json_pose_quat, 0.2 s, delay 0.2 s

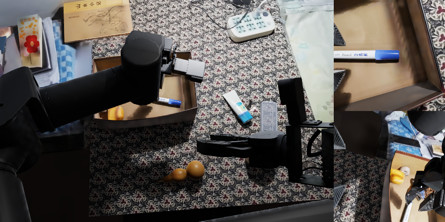R 265 -28 273, 26 71 -66, 30 -71 -64, 48. L 468 83 89, -1 1 -100, -97 25 1, 34. Camera 156 72 842, 31 -2 -95, -7 -100 0
{"right": {"position": [0.265, -0.028, 0.273], "rotation": [0.373, -0.906, -0.089, -0.180], "gripper": 0.048}, "left": {"position": [0.468, 0.083, 0.089], "rotation": [0.003, 0.612, -0.791, -0.007], "gripper": 0.034}}

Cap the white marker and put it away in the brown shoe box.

{"right": {"gripper": 0.049}, "left": {"position": [0.471, 0.081, 0.169], "rotation": [0.001, 0.611, -0.792, -0.002]}}
